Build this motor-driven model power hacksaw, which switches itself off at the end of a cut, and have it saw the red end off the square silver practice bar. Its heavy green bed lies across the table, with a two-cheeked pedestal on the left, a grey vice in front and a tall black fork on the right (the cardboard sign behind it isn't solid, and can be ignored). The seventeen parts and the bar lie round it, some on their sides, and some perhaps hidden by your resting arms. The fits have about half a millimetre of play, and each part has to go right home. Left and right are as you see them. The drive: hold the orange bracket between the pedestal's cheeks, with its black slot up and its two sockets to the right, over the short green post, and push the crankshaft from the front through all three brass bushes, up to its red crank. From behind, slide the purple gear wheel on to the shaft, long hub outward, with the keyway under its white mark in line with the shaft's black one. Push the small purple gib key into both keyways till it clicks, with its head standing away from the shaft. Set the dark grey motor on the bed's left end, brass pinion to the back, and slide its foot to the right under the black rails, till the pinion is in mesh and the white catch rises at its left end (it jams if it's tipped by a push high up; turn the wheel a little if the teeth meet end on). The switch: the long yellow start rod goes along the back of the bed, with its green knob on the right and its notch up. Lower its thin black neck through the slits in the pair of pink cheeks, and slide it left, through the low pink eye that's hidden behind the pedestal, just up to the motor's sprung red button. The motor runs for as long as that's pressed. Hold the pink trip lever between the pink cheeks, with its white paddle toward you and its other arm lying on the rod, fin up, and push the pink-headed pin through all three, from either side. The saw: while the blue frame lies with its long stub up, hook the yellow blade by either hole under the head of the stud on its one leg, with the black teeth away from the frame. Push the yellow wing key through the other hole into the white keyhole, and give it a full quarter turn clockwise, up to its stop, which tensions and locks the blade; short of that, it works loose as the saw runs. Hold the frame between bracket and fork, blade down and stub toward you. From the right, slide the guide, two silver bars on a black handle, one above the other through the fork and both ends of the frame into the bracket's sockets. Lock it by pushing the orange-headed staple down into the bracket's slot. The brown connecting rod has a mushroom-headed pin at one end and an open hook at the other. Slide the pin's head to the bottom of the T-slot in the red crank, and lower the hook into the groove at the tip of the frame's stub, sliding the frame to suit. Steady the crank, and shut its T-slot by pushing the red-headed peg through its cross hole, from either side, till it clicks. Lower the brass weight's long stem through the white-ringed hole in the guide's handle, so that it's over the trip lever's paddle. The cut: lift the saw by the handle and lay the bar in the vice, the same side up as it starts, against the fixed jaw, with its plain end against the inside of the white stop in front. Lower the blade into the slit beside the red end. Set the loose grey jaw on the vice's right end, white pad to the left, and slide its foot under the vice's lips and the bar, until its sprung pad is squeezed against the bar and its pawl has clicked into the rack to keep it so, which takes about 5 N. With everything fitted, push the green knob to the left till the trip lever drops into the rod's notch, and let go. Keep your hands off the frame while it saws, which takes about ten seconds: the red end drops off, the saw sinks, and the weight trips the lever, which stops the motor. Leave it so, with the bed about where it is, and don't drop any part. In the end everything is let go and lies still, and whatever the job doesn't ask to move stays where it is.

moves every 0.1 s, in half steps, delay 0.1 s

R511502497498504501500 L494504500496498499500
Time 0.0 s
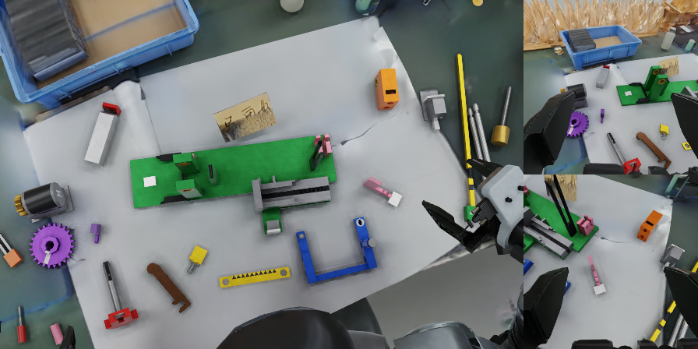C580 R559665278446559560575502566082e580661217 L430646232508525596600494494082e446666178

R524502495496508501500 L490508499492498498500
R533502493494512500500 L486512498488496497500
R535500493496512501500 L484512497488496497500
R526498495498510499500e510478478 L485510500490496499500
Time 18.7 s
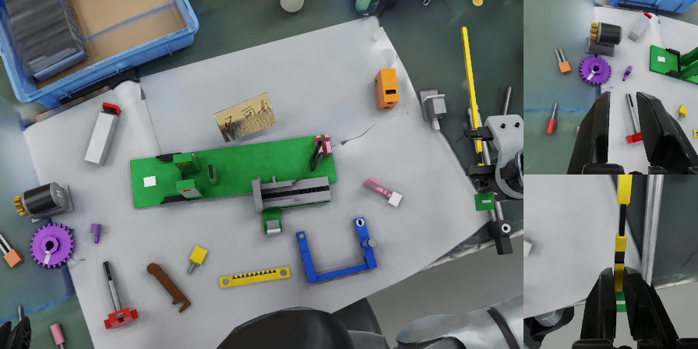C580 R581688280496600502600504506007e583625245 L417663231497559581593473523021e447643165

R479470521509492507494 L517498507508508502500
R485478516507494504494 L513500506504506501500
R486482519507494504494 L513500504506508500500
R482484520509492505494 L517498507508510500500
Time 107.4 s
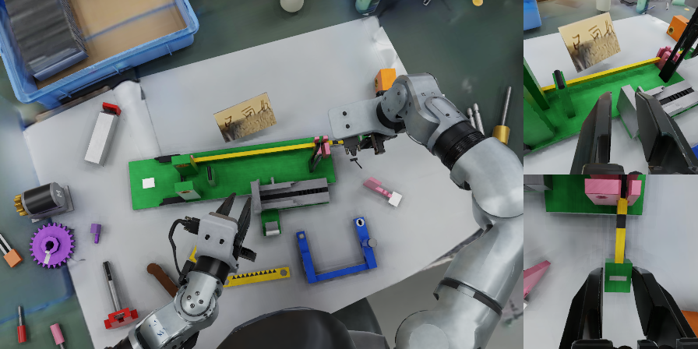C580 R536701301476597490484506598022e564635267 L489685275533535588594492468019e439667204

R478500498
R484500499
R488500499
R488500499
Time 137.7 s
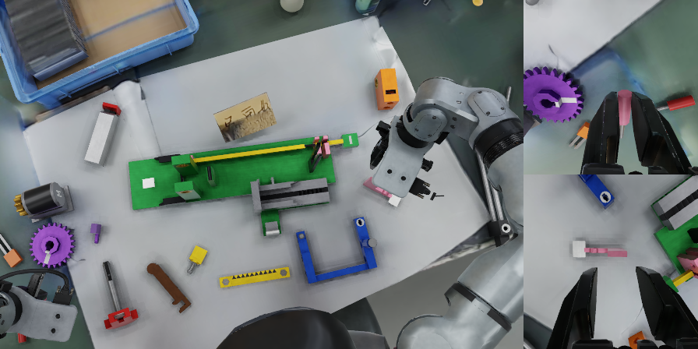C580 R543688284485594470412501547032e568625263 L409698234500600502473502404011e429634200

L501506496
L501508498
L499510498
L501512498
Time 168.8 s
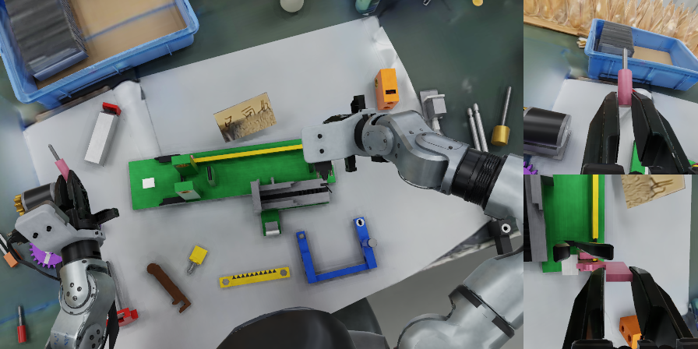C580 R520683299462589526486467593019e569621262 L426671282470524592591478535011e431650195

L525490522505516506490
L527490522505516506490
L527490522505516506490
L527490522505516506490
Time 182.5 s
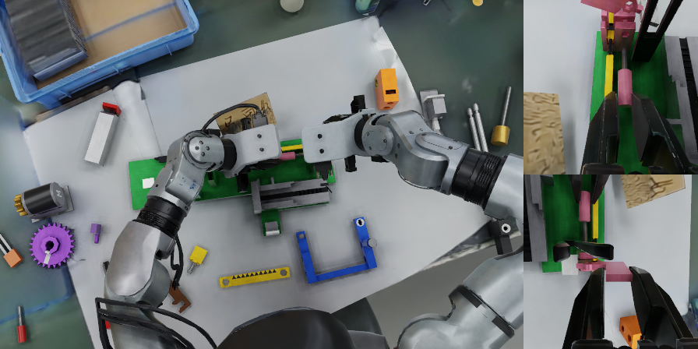C580 R520683299462589526486467593019e569621262 L504698293575566511514501401011e457654245

L506492502
L506492502
L506492502
L506492502
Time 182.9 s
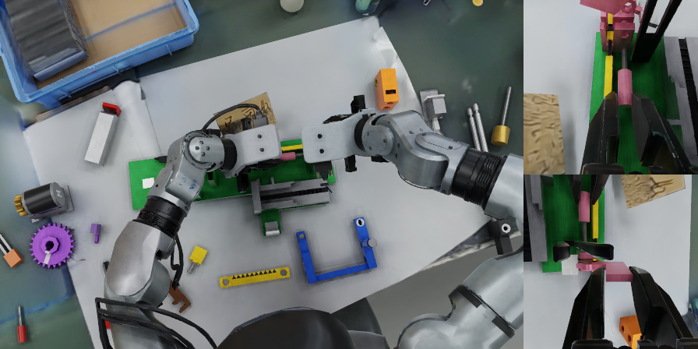C580 R520683299462589526486467593019e569621262 L505698293575565511514501401011e457654245

R499502502501500498490 L508492502498500499490
R498504501 L510490503
R497506503503500497490 L511488505
R499504504 L511486505
R501502502 L509488505
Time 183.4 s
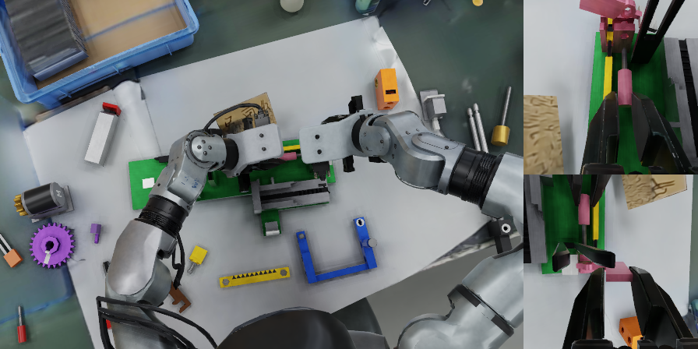C580 R520684300462589526486466593019e569622262 L505698293574566510514500401011e457654245

L507488504
L507488504
L507488504
L507488504
L507488504
L507488504
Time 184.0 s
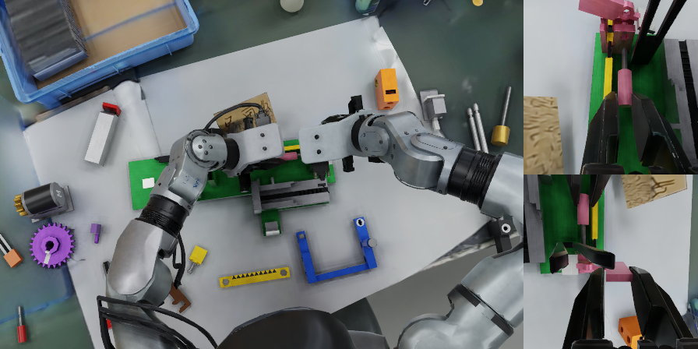C580 R520684300463589527485466593019e569622262 L505698293574566510514499401011e458654245

L505492504
L504492501
L504494501
L504492501
L503494503
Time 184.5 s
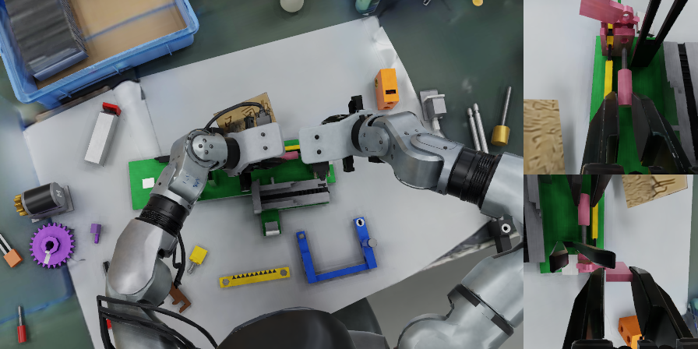C580 R520684300463589527485466593019e569622262 L506698293574566510514500401011e458654245

L504494501
L503494503
L504494501
L504494501
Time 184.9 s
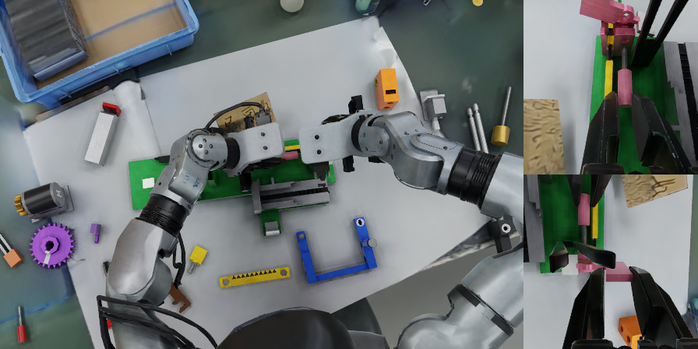C580 R520684300463589527485466593019e569622262 L506698293575566510514500401011e458654245

L504494501
L504494501
L503494503
L503494503
L503494503
L504492501
L504492501
L504494501
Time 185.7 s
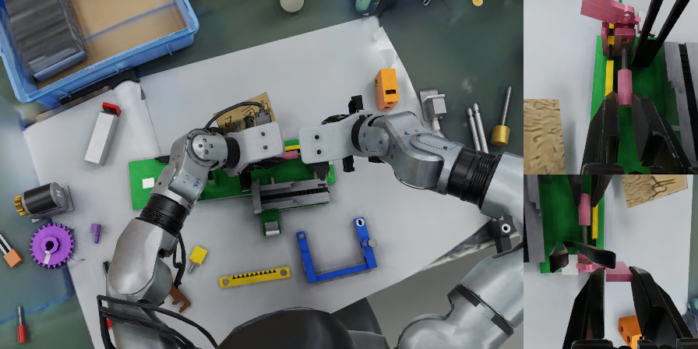C580 R520684300463589527485466593019e569622262 L506697293575566510514500401011e458654245

L501496502
L501496502
L504496501
L504494501
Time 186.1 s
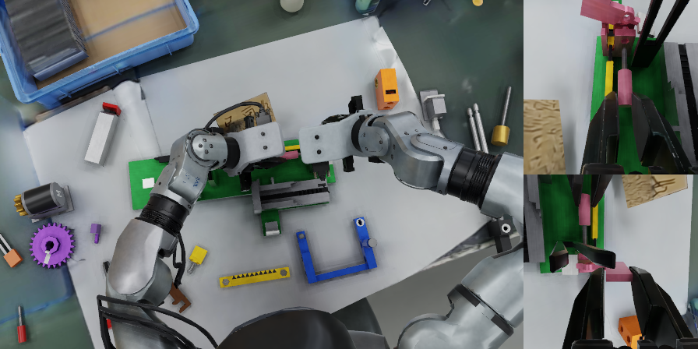C580 R520684300463589527485466593020e569622262 L506697293575566510514500401011e458654245

R500502500 L504494501
R500504500 L504494501
R500506500 L501496502
R500510500 L501496502
R500512500 L501496502
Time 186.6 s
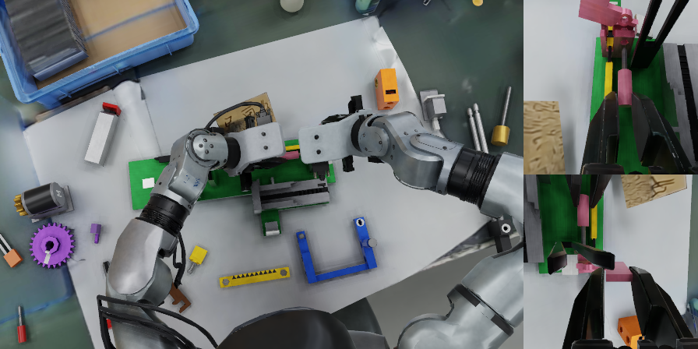C580 R520685300463589527485465593020e569622262 L506697293575566510514500401011e458654245

R502512501 L504496501
R502510501 L504494501
R502510501 L502496501
R502512501 L502496501
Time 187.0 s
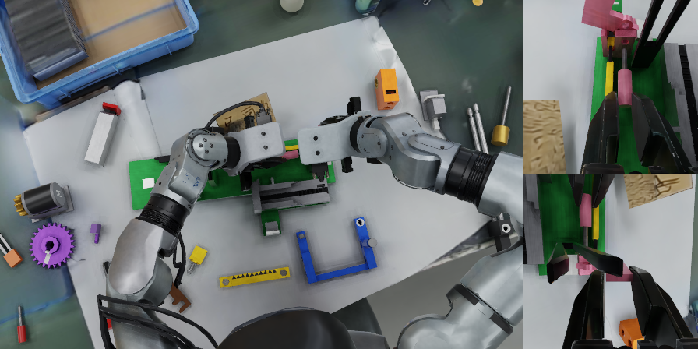C580 R519686300463589527485466593020e568622263 L506697293575566510514500401011e458654245

R502510501
R502510501
R502512501 L502496501
R502512501 L502496501
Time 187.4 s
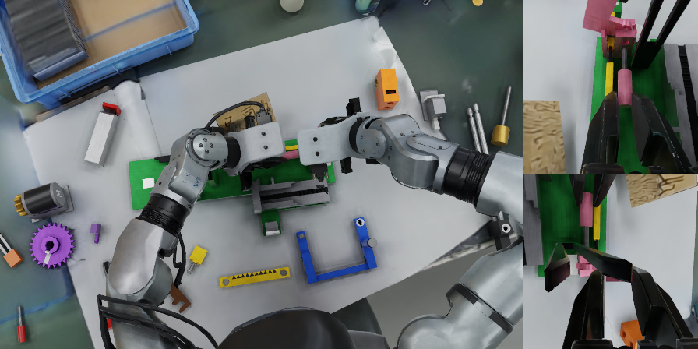C580 R519687300463589527485466593020e568623263 L506697293575566510514500401011e458654245

R502510501
R502506501
R502504501
R502504501
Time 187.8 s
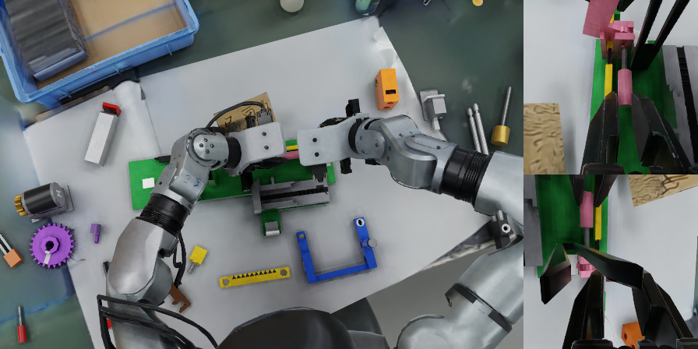C580 R519688300463589527485466593020e568624263 L506697293575565510514500401011e458654245

R502504501
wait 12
L502500501
L504500501
L506500502
L508500502
L508500502
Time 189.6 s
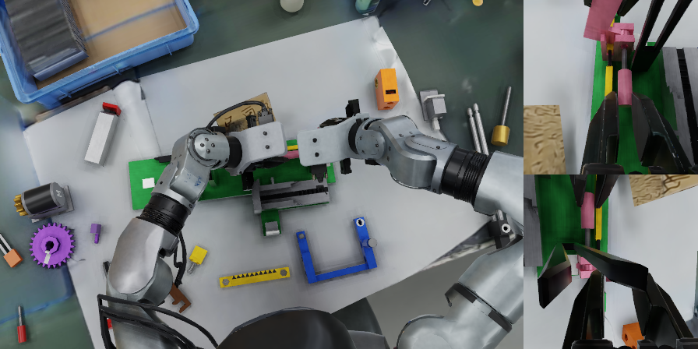C580 R519689300463589527485466593020e568624263 L507697293575565510514500401011e458653246

L508500500
L508500500
L510500501
L512500501
